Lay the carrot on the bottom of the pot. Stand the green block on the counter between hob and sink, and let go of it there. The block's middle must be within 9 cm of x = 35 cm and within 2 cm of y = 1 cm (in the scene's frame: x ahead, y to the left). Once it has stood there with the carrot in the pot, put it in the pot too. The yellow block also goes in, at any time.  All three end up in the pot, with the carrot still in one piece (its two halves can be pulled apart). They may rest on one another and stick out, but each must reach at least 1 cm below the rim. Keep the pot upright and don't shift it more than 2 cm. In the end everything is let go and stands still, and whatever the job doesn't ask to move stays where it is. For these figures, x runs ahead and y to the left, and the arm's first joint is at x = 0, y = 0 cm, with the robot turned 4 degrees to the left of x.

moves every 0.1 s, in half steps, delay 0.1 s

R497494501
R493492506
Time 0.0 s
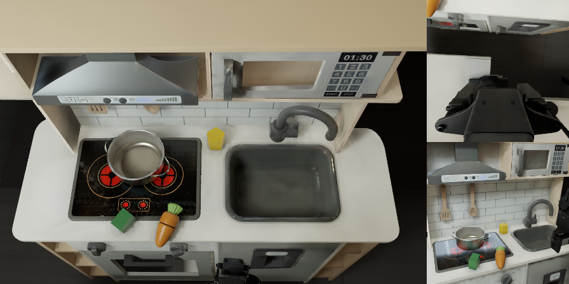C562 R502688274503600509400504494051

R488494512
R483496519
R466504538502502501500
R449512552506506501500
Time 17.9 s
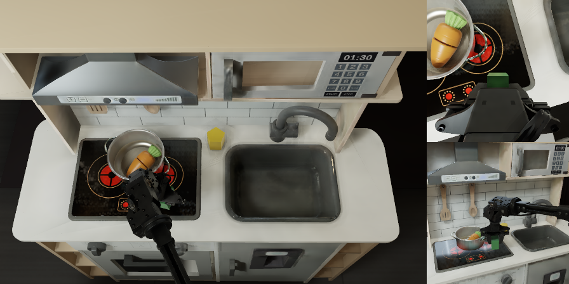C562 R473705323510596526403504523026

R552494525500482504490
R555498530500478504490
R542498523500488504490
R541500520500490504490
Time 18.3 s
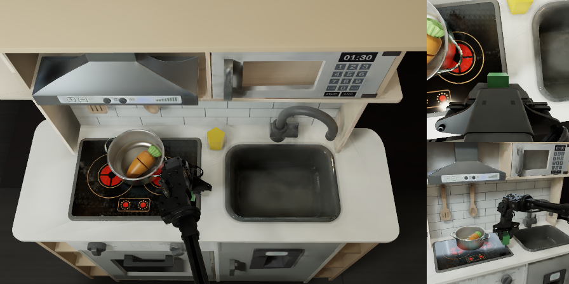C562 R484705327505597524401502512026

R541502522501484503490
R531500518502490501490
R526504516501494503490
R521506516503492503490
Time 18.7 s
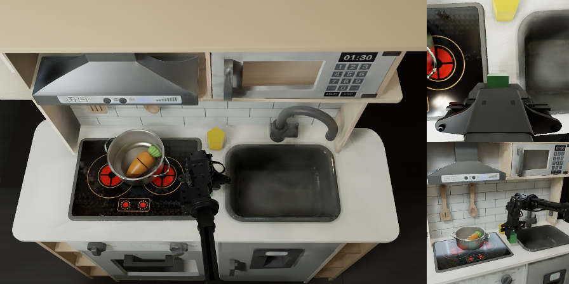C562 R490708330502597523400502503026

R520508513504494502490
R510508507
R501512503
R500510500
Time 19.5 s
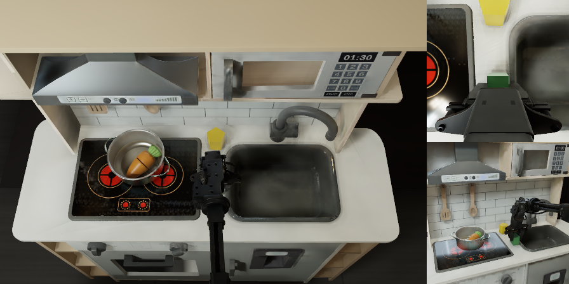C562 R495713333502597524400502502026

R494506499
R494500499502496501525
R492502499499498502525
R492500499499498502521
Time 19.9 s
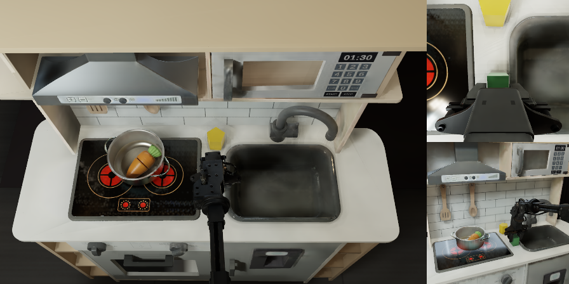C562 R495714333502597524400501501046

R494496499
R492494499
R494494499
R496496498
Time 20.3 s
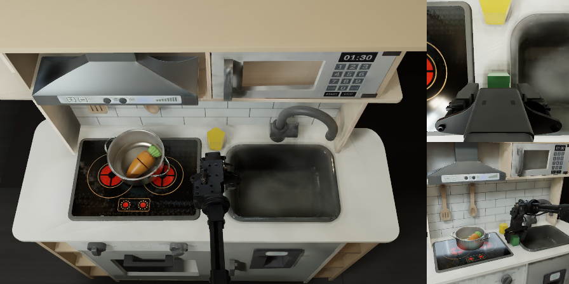C562 R495715333501597524400501501049

R496498498
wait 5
R500468500
R497438501
R499444508
R500464511
R503474528504492500500
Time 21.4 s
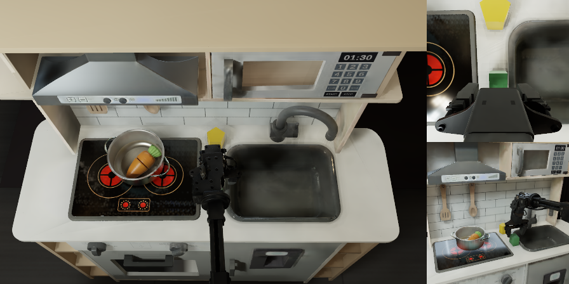C562 R495707333501597523400501502049

R503470547508486501500
R507476564513482501500
R509488569513478501500
R508494552511486500500
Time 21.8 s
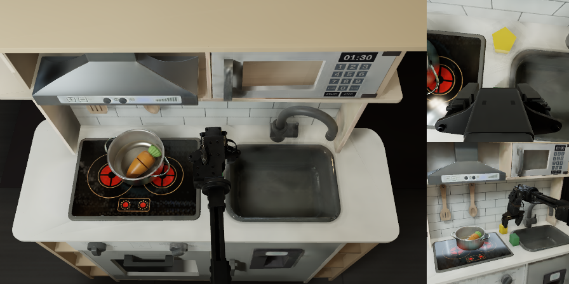C562 R494700344496595532401501485049

R510502543511490500500
R507502544515486500500
R509502541515490500500
R506508531508494501500
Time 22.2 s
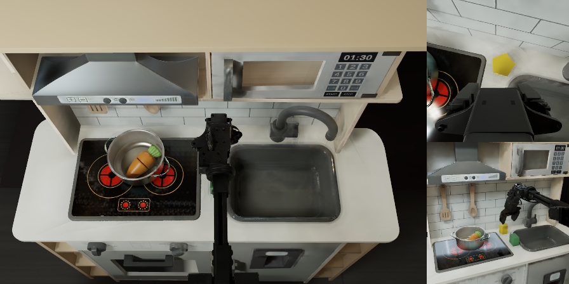C562 R494700351493592538403502477049

R506508527504496500500
R505512524504496500500
R504510521
R505506513
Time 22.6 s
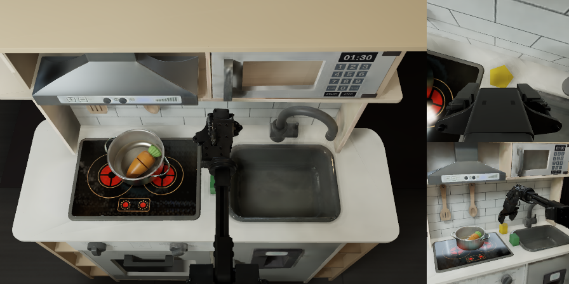C562 R494702355491591540404502473049

R503506508496500498500
R503510508492500499500
R501514507487500499500
R501516507487502499500
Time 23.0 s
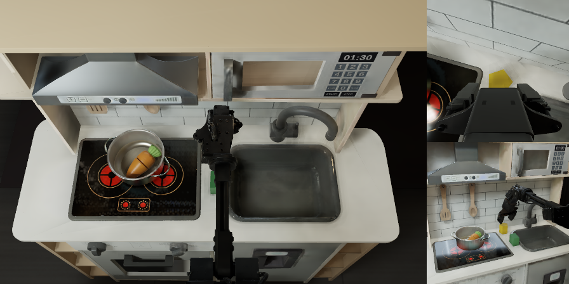C562 R494703357491592538404502472049

R503510503492502499500
R504504502
hold
hold
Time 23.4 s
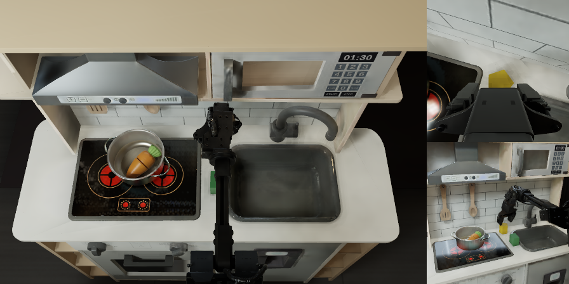C562 R494705358491594534404500472049

hold
R504500502
R498516506
R494528508
R492530508
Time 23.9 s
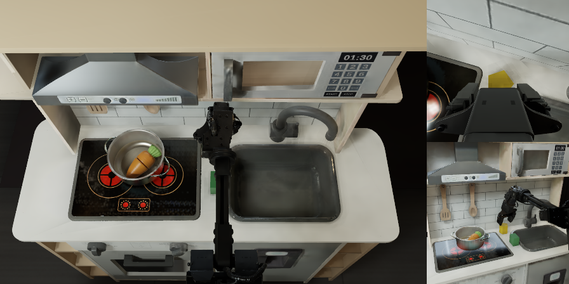C562 R494705358491594533404500472049

R492526508
R496524505
R498520506
R498520506
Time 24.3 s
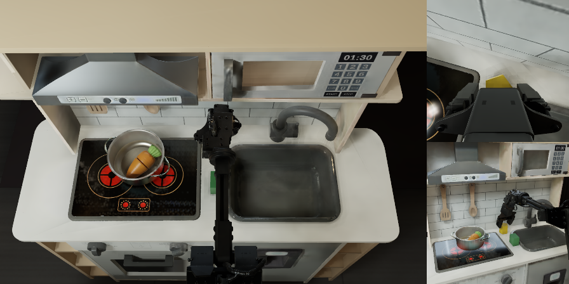C562 R494710360491594533404500472049

R498520504
R498518504
R498514504
R499510502500502500460
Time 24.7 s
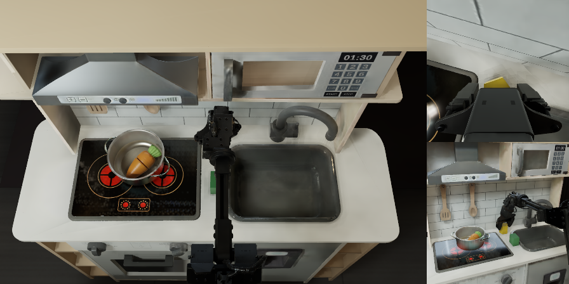C562 R494713361491594533404500472049

R499506502502500501460
R499504502502500501462
R500502500500502500462
R498504499500500500462
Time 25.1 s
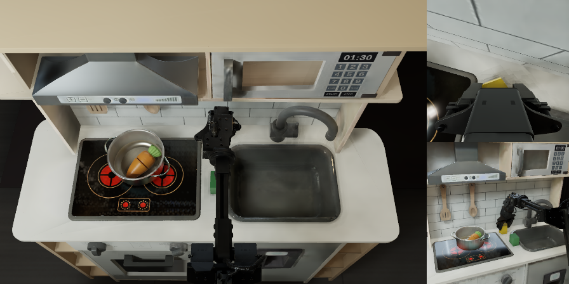C562 R494713361491594534404500473038

R498504499
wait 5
R500474500504500500490
R500446500509502500490
R481436494517492501490
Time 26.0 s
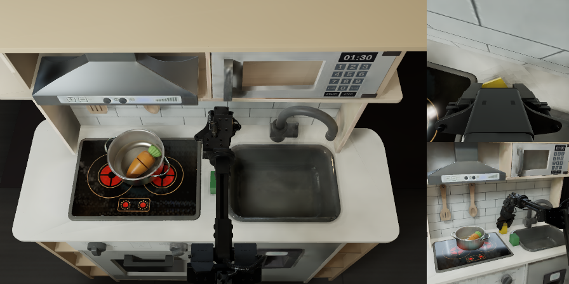C562 R494713361491594534404500473038

R465434491523484503490
R455434487527474503490
R445444485526468505490
R448448484523466503490
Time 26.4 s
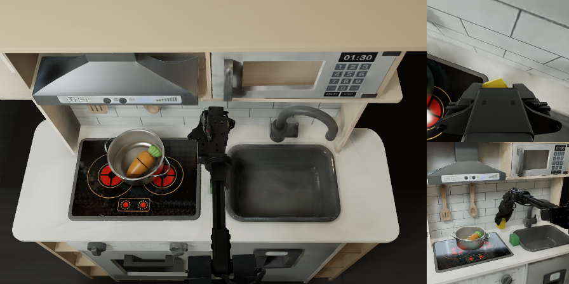C562 R489704359486589544407504462038

R448450484519466502490
R448456484514464502490
R447462481514462504490
R447466481512464503490
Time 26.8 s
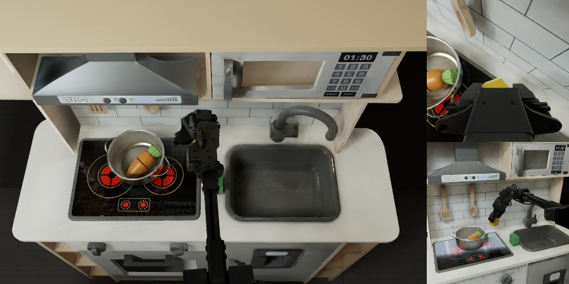C562 R479697356472583548422508439038

R448466480513464501490
R444470482513462501490
R442472483512462503490
R440480483510462502490
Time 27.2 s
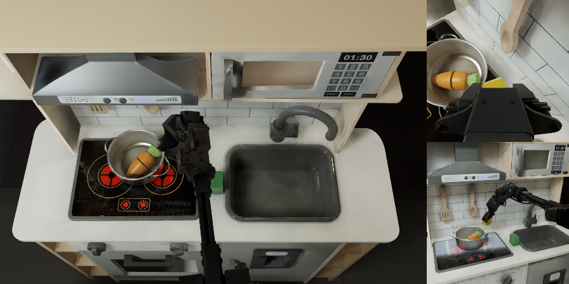C562 R470695354462581545437513424038

R438486482510462502490
R432492481506462501490
R429498478501462498490
R432518481494468498490
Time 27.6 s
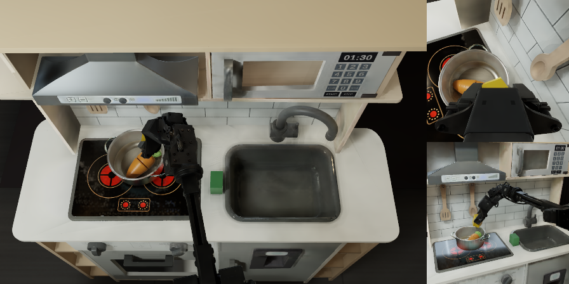C562 R459694350451579538458517411038

R437532486490476498490
R460522491494486499490
R476522496494492498490
R485526500493496497490
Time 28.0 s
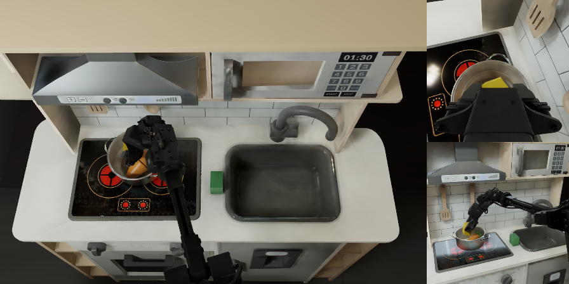C562 R450700348449582527470512405038

R485524500494496498490
R487522501494496498490
R489516500496498498490
R491512500496498498490
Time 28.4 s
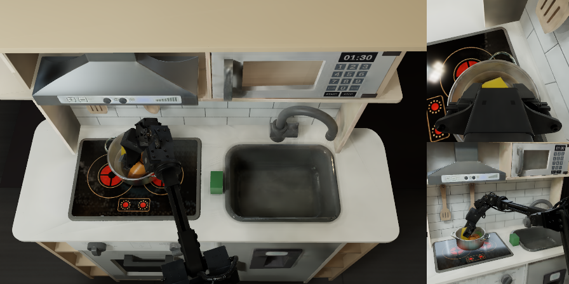C562 R448706348450584522471508404038

R493508501
R493504501
R494500499498498499490
R494504499
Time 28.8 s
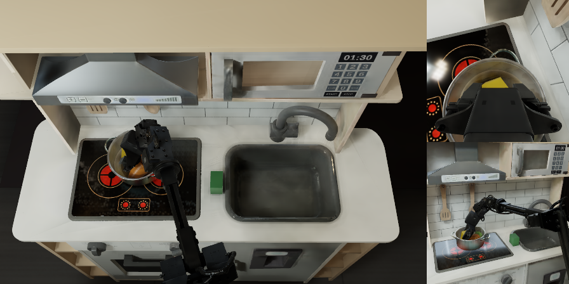C562 R447709348450585519472506404039

R491506500498498499490
R491502500
R493498501500500500514
R494496499500500500506
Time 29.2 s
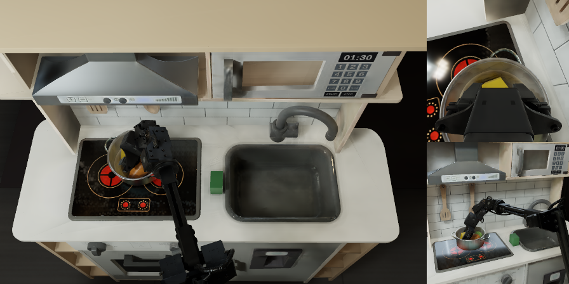C562 R447711349451585518472505404039

R494496499
R494492499
R496492500
R496490500
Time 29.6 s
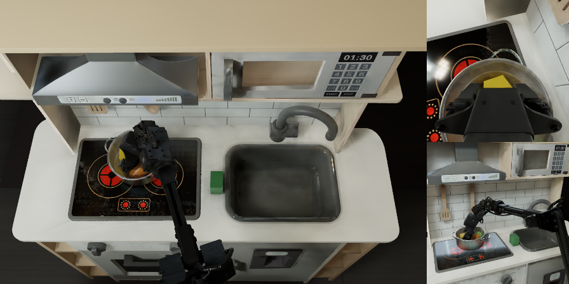C562 R446711349451585518472504404044

R496492500
R498496499
hold
hold
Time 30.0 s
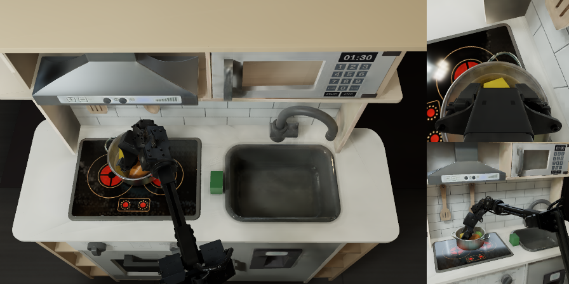C562 R446710349450585518472504404044

hold
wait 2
R516472498
R531446498
R545442496503510499500
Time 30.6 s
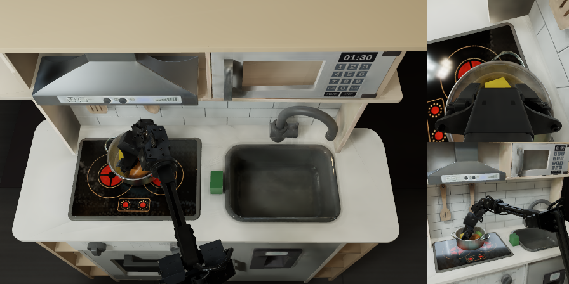C562 R446709347450586515474502403044

R549442488503518499500
R559454489499528497506
R561470489497534497506
R559480489497536497500
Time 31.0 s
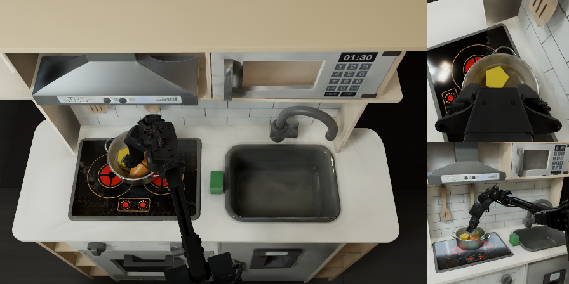C562 R453699345453586520462501407048

R556484487497538497500
R553488488499538497500
R551492487500538496500
R550496489500538496500
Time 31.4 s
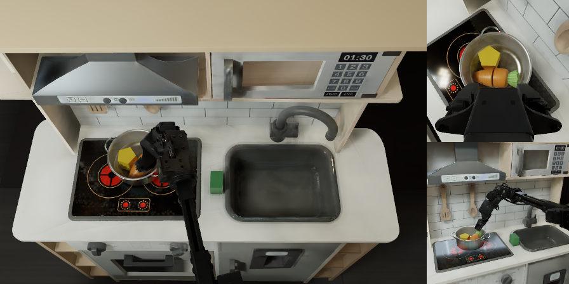C562 R462697341461588527440498420049

R549496488499538497500
R549500488497538497500
R546498489498536495500
R546502489498536495500
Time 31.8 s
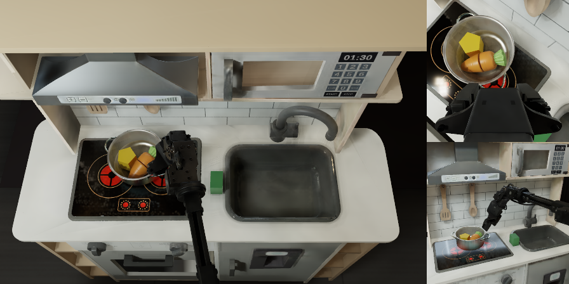C562 R470698338472590532421497439049

R549502488499536497500
R549504487499538497500
R549504488497538497500
R549506487498536495500
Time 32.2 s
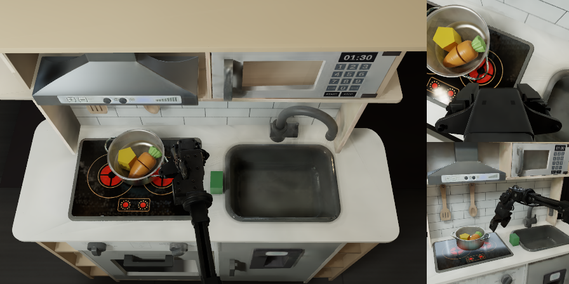C562 R479699336484592535406496465049

R554512486498536495500
R552514485497534497500
R546512489499528497500
R538510493501520498500
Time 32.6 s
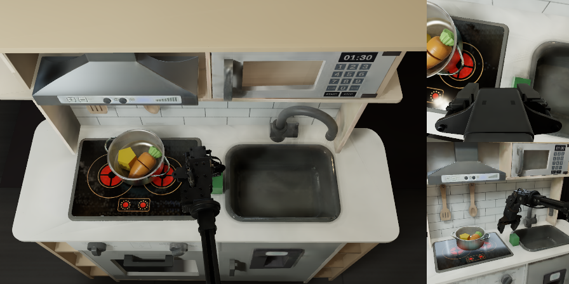C562 R486702333493594534401498485049

R531508494501516498500
R530506496501514498500
R526508496501510498500
R523508497501508498500
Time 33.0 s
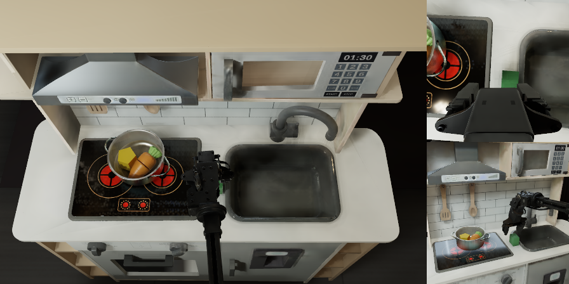C562 R491704332496594533400498495049

R518508499503506499500
R517512501
R517512501501504498500
R513506501
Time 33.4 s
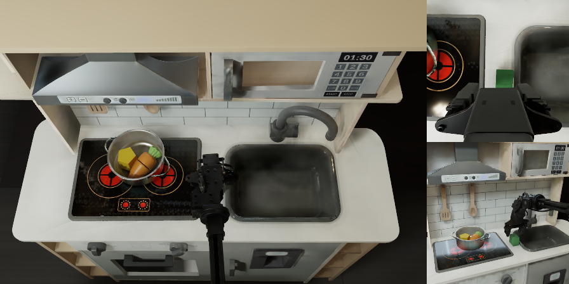C562 R493706331497594533400498497049

R511504500
R508502501
R508502501
R508502501
R508502501
R506502501
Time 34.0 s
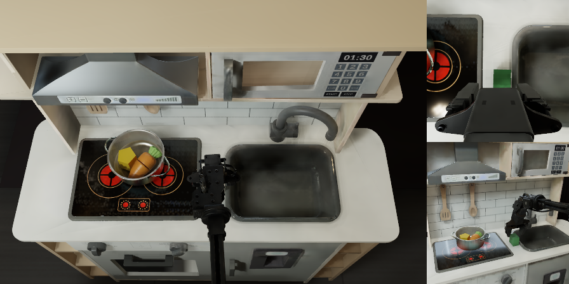C562 R494706331498594534400499498049

R504500500
hold
hold
hold
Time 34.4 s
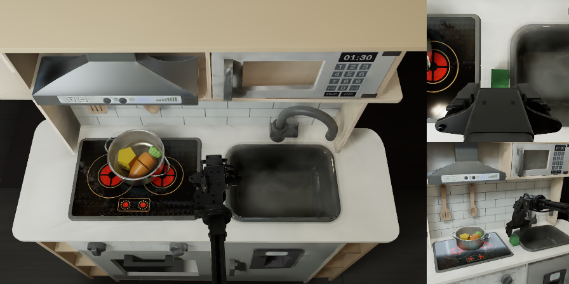C562 R494706331499594534400499499049

hold
R500514504
R500528509
R500528509
R499526506
R500522504
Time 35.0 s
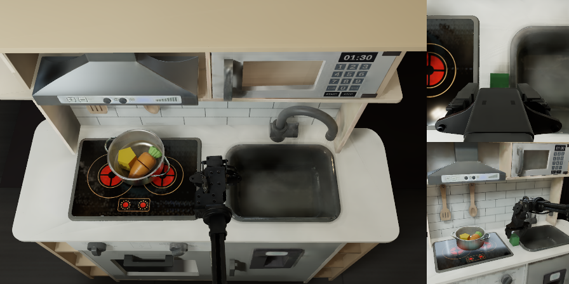C562 R494709333499594535400499499049

R500518504
R500518504
R500518504
R500518504
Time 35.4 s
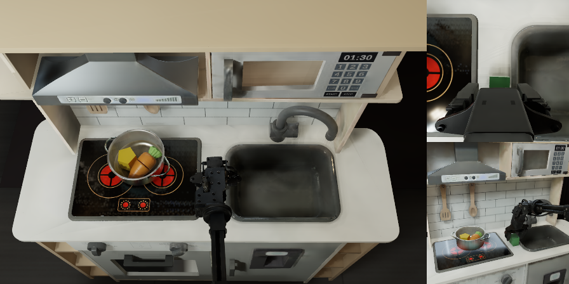C562 R494712334499594535400499499049

R499512502
R500506500500500500460
R500504500500500500460
R500504500500500500464
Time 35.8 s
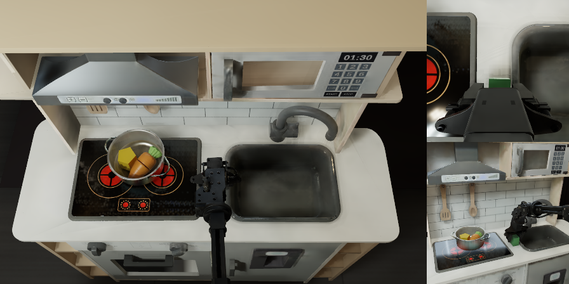C562 R494714335499594535400499499031

R500502500500500500475
R500502500498500499475
R500502500498500499475
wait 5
R494470499
R487438501
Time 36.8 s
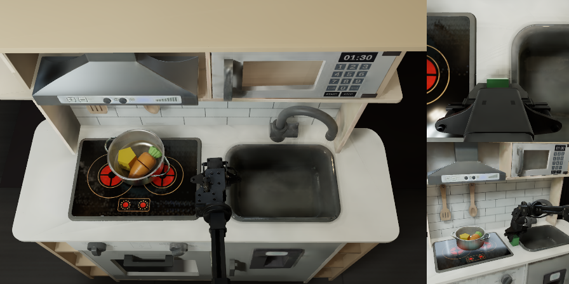C562 R495714334499594534400499499026

R465426511504488500490
R447430516506476501490
R433440519506470501490
R427452518504466500490
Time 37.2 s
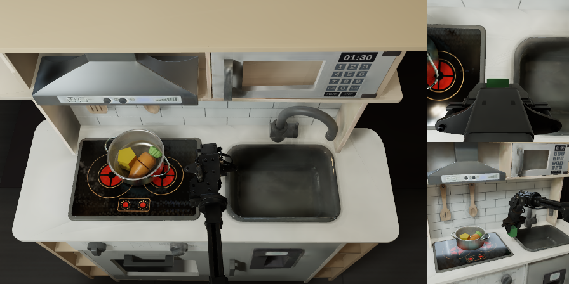C562 R491703336498594534400500494026

R436466516504470500490
R434476517504470500490
R424480519504464500490
R437484514504472502490
